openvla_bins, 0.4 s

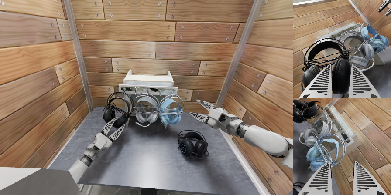R 279 58 678, -41 -29 87, 51 -86 -5, 69. L -173 159 740, 47 -59 65, 77 64 2, 57. Base. Camera 685, 2 -88 -48

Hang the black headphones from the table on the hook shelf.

128 128 128 128 128 128 148 132 127 126 129 129 128 37 128 128 128
